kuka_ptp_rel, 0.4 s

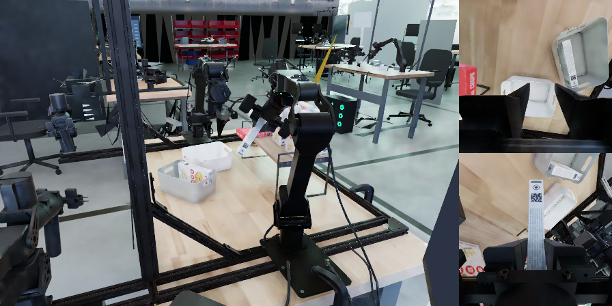R joints -17 67 65 -47 -18 29, 46 -142 260, -10 68 -72, -74 44 52, 21. L joints -4 118 115 -84 2 -18, -40 55 184, -4 -5 -100, -97 -24 5, 41. Camera -385 -1024 572, 33 87 -38, 94 -35 0

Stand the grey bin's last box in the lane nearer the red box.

R: PTP_REL {A1 -9.29, A2 -1.64, A3 0.43, A4 -0.15, A5 -2.39, A6 -25.66}
R: GRIP(16.8)
L: PTP_REL {A1 -8.83, A2 13.90, A3 11.48, A4 1.10, A5 0.50, A6 -27.68}
L: GRIP(34.6)
